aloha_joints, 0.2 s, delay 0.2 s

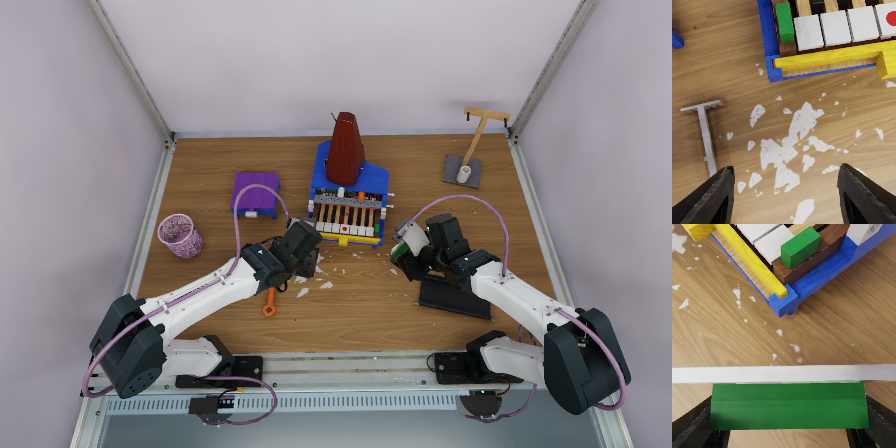R joints 25 68 33 -16 -13 -15, 263 -144 95, 47 45 -76, 70 -72 0, 58. L joints -46 74 49 -34 -19 -25, 255 115 123, 56 -13 -82, -26 -96 -3, 54. Camera -146 26 968, 50 0 -87, -1 -100 -1
[-0.811, 1.298, 0.852, -0.595, -0.328, -0.443, 0.61, 0.429, 1.187, 0.576, -0.279, -0.225, -0.267, 0.64]

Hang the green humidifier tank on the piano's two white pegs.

[-0.950, 1.569, 1.029, -0.513, -0.471, -0.653, 0.60, 0.204, 1.447, 0.873, -0.472, -0.529, -0.707, 0.19]
